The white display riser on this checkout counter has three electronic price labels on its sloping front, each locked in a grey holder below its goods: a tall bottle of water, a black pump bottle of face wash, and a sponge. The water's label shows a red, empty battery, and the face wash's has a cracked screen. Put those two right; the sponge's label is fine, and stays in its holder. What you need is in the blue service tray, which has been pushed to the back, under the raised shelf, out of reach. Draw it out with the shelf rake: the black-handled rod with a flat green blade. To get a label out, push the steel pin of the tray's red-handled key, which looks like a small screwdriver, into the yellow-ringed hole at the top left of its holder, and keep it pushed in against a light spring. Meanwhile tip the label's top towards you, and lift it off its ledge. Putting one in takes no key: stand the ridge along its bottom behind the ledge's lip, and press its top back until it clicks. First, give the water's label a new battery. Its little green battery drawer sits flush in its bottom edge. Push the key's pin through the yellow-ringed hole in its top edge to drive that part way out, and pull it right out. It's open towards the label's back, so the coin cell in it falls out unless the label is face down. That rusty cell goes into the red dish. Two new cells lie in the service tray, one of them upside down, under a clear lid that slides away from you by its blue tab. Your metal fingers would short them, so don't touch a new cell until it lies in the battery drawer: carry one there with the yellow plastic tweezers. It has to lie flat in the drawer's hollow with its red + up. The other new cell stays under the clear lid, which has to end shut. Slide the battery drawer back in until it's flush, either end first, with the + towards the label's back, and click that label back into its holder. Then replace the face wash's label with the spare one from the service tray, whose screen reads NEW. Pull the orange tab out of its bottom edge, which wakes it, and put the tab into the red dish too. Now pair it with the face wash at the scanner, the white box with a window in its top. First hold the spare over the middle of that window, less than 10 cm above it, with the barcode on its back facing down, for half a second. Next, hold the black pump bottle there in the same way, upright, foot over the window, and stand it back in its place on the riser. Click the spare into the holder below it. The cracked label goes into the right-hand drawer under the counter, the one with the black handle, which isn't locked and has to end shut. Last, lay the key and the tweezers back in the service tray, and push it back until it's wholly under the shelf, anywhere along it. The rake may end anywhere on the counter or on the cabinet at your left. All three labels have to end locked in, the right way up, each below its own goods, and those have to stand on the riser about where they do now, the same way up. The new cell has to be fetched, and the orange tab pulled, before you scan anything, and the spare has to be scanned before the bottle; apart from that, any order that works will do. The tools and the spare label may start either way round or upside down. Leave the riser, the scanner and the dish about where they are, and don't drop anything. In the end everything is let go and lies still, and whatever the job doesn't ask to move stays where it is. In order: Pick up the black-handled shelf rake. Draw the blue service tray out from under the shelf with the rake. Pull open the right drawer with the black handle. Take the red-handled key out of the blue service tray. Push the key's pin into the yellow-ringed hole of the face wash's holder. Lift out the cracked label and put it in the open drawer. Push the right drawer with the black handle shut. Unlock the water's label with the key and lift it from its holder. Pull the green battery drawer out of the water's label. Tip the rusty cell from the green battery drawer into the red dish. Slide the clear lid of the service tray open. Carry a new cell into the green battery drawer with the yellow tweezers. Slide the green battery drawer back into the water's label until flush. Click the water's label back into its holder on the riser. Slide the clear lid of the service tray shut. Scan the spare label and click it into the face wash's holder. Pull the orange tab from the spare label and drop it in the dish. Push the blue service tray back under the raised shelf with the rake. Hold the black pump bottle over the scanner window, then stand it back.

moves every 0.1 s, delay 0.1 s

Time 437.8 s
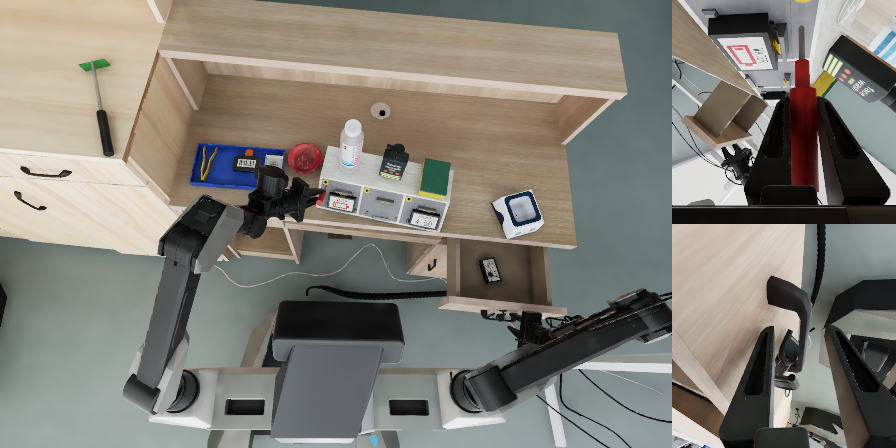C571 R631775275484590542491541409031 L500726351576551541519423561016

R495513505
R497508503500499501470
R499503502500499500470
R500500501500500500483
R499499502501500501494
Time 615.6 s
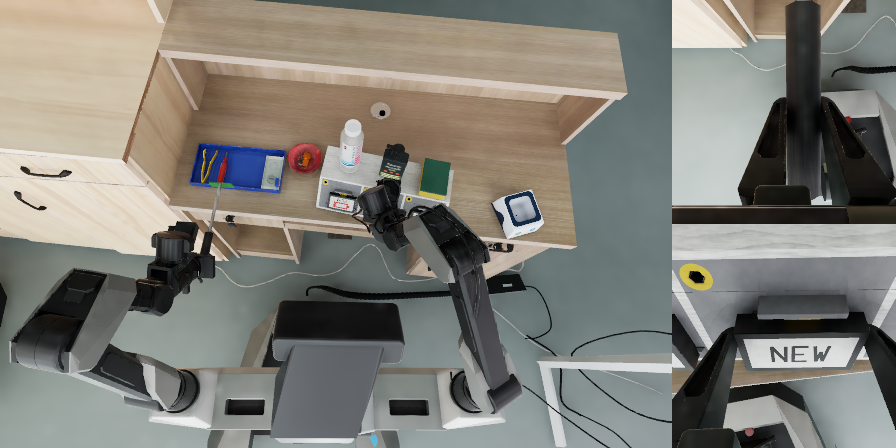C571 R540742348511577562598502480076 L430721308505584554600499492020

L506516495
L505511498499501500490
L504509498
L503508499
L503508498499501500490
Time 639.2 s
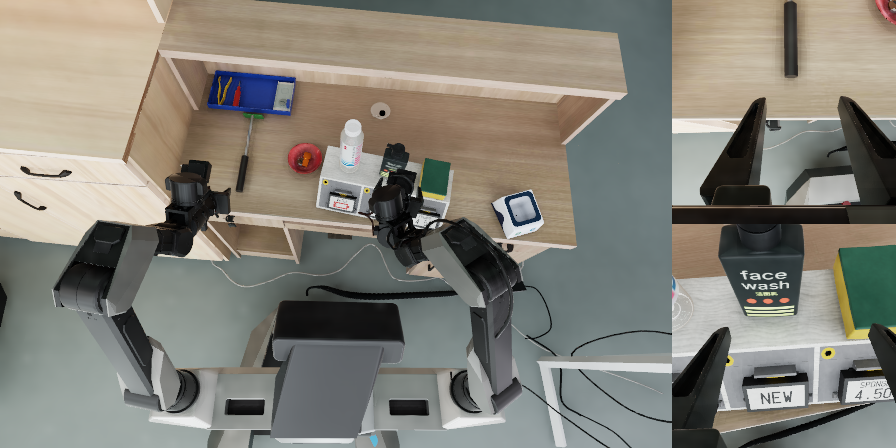C571 R547710351523547585596500474085 L437711348508567574599499489045

R500498501
R500498501
hold
hold
hold
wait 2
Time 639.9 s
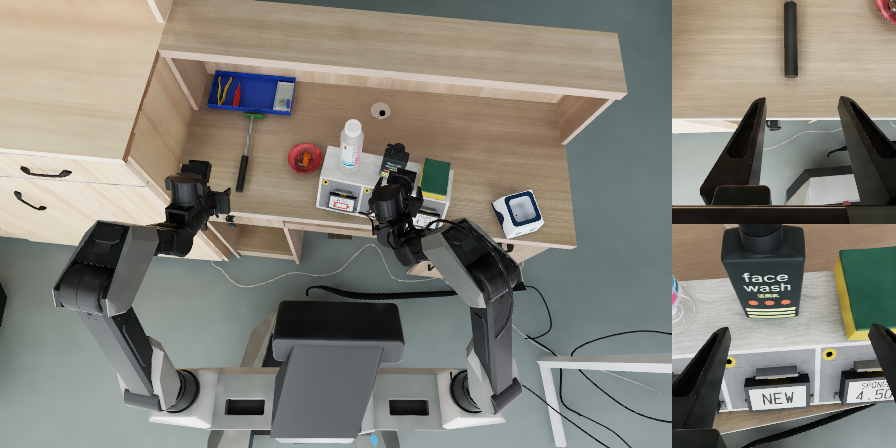C571 R547710351523547585596500474085 L437711348508567574599499489045

hold
hold
hold
hold
hold
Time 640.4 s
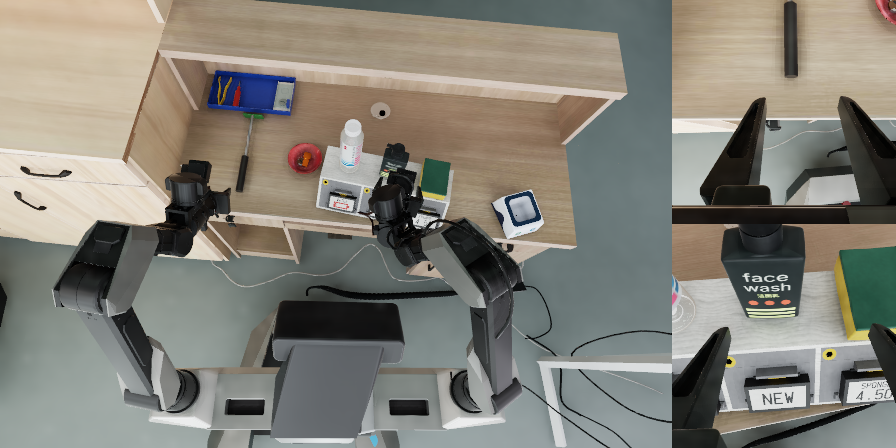C571 R547710351523547585596500474085 L437711348508567574599499489045

hold
hold
hold
hold
hold
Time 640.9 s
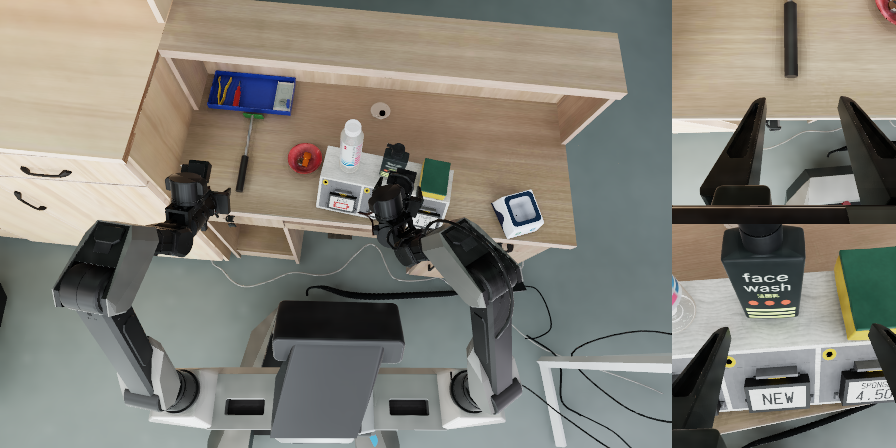C571 R547710351523547585596501474085 L437711348508567574599499489045

done
